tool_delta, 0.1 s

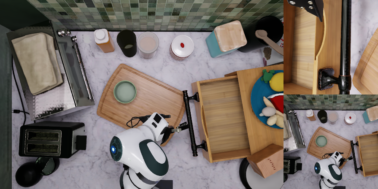R 138 777 -102, 63 77 12, -76 64 -10, 87. Camera 942, -2 100 4, 100 2 0

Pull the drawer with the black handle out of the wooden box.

R510500496500503498499
